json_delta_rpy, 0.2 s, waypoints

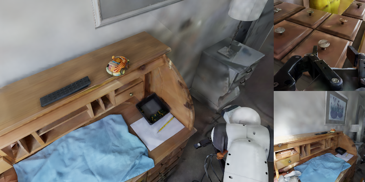R 332 -382 125, 36 81 -46, 0 50 87, 58. Camera 170 206 1171, 54 -41 -74, -61 -80 0

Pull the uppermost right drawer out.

{"arm": {"position": {"x": 12.4, "y": 16.3, "z": -11.6}, "rotation": {"roll": -0.1, "pitch": 0.0, "yaw": 0.2}}}
